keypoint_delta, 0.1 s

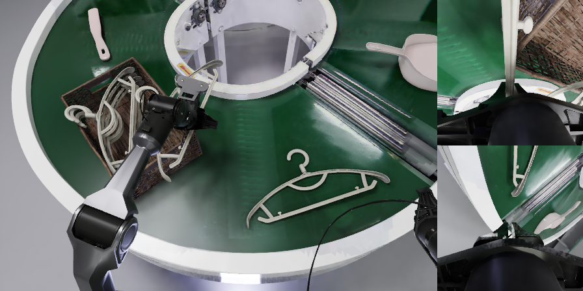R 378 690 195, 20 76 62, -26 -57 78, 6. L -110 717 477, 11 83 55, -95 -9 31, 10. Camera 879, -6 87 48, 100 7 0

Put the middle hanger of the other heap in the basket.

R500500500501503496498497503 L463496514485488513467489523
